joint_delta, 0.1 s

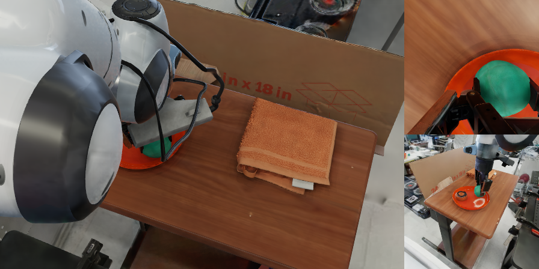R joints 14 29 -1 -119 1 148 -37, 572 133 34, 0 0 -100, -76 65 0, 54. Camera 98 -184 874, 52 24 -82, 42 -91 0

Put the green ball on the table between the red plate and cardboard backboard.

R498496501499499497498460
